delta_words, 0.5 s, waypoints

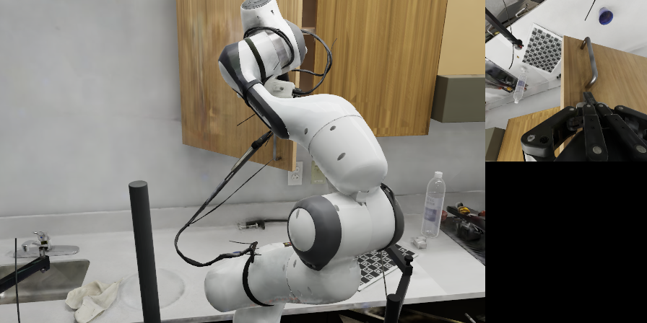R 106 241 1151, 22 81 54, -93 1 37, 1. Camera 907, 0 32 95, 100 0 0

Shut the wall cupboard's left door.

R right 52 up 10 away 65 tipaway 4 ccw 3 tipright 2 close 1
